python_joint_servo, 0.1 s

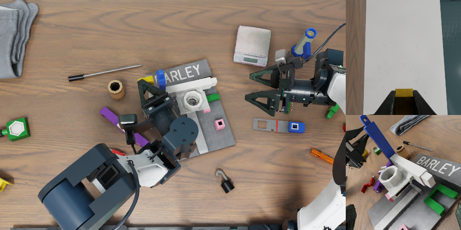R joints -12 111 67 -47 -77 -61, 360 -160 158, 21 95 -22, 83 -29 -48, 91. L joints -49 104 37 64 -80 -92, 348 108 194, 85 53 -1, 1 0 100, 15. Camera 22 38 925, 33 0 -95, 0 -100 0
right.servo_j([-0.205, 1.931, 1.177, -0.819, -1.350, -1.057])
right.gripper.move(0.091)
left.servo_j([-0.864, 1.815, 0.646, 1.121, -1.401, -1.614])
left.gripper.move(0.015)

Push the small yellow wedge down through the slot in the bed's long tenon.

left.servo_j([-0.878, 1.850, 0.672, 1.163, -1.417, -1.598])
left.gripper.move(0.000)
